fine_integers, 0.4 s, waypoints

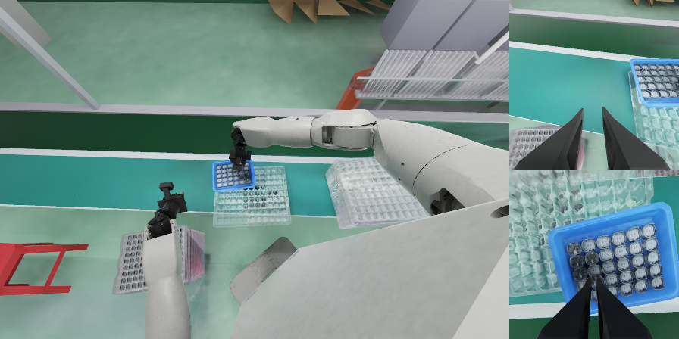R 556 -188 86, -26 24 -94, 68 73 0, 8. L 592 118 143, 65 -39 -65, -52 -86 0, 28. Base. Head -38 63. Camera 185 10 900, 35 -27 -90, -62 -78 -1
55555,-18833,8579,-10274,-26105,-1817,803,59232,11781,14341,25656,-7126,11881,2844,0,0,0,-6604,11018

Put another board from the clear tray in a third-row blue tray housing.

55590,-18762,8406,-10260,-26165,-1848,0,59234,11797,14330,25661,-7126,11880,3012,-7,1,-4,-6604,11029
